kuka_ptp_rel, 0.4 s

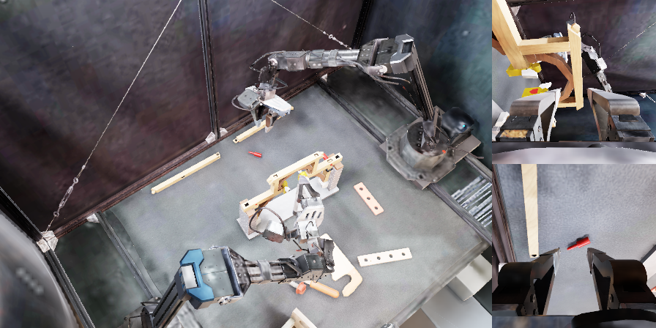R joints -55 29 -8 28 69 -73, 343 -113 79, -22 37 -90, -97 -16 17, 28. L joints -19 22 17 94 83 146, 67 -15 223, 90 -44 -1, -2 -8 100, 34. Camera -285 417 1215, 41 -31 -86, -59 -80 0

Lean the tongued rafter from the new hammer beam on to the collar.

R: PTP_REL {A1 -0.50, A2 0.76, A3 3.38, A4 -5.11, A5 -10.12, A6 4.44}
R: GRIP(29.5)
L: GRIP(34.4)
